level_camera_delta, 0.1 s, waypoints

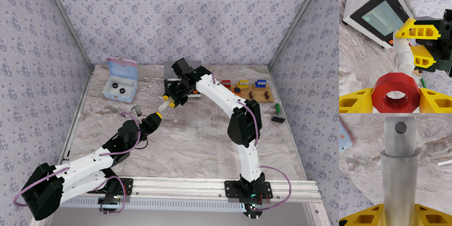R -21 740 524, -54 84 7, 66 47 -58, 24. L -76 730 431, 56 24 79, 52 -85 -11, 39. Camera 906, -2 85 53, 100 2 0

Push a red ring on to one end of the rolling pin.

R500500500500500500489 L503489514502498499488
